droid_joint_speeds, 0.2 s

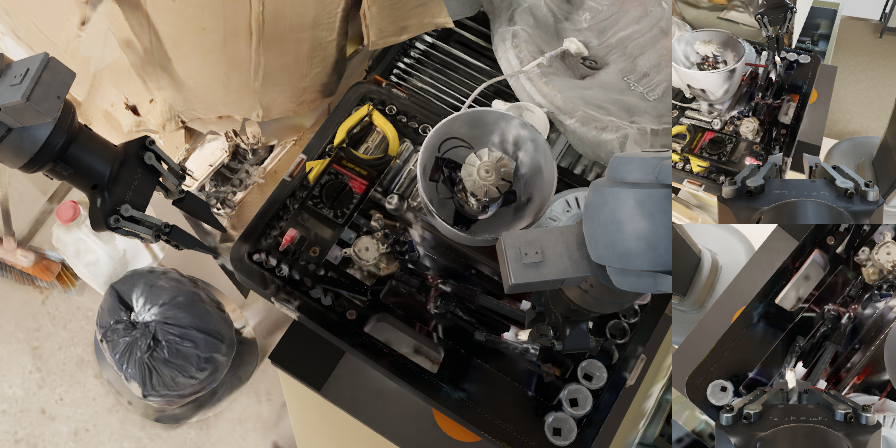R joints -110 -74 57 111 62 -15 -31, 380 -108 45, -2 7 -100, 92 39 1, 9. L joints 15 -4 20 -110 -42 13 70, 348 214 144, 0 -69 -72, -100 0 0, 23. Camera 99 15 874, 38 12 -92, 29 -96 0

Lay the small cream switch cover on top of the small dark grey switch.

[-0.03, 0.22, -0.16, -0.02, -0.50, 0.28, -0.11, 0.96, -0.01, 0.00, -0.01, 0.01, 0.00, 0.01, 0.01, 0.77]
